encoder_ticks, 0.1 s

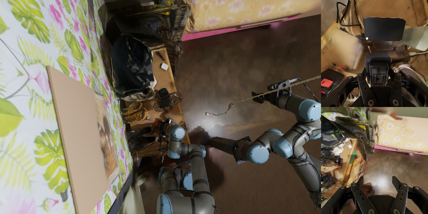R joints -73 -54 -112 -78 82 16, 372 -288 430, 48 -1 -88, -2 -100 0, 88. L joints 62 -93 149 -150 -73 -253, 376 265 35, 18 22 -96, -72 69 2, 68. Camera 390 283 1419, 10 -4 -99, -36 -93 0
1219,1436,777,1159,2987,2231,88,2751,984,3743,337,1219,-835,68

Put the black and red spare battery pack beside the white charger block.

1219,1436,777,1159,2987,2231,88,2745,943,3728,395,1219,-843,28
